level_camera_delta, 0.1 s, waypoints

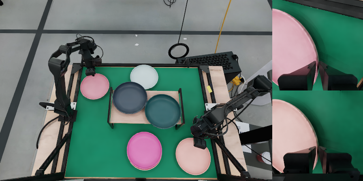R 351 986 125, -11 92 -39, 26 40 88, 5. L -305 986 567, 10 92 -38, -22 40 89, 5. Camera 1013, 0 91 41, 100 0 0

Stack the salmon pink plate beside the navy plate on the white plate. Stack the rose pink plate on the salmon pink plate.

R497488504501499501495 L504489500501501500495
